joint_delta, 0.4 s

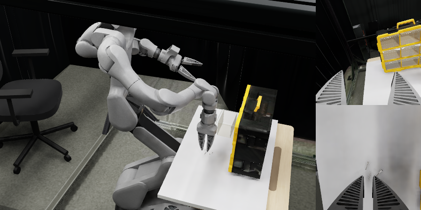R joints -28 -24 -83 -91 -12 -76 70, 212 -75 36, 0 -3 -100, 99 -17 0, 22. L joints 155 -18 -3 -168 27 20 -27, 111 256 309, 93 -1 -37, -11 -96 -26, 119. Base. Camera 290 -1589 1340, -18 81 -56, 98 22 0

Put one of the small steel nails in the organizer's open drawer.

R522531467547552501471501 B500500500
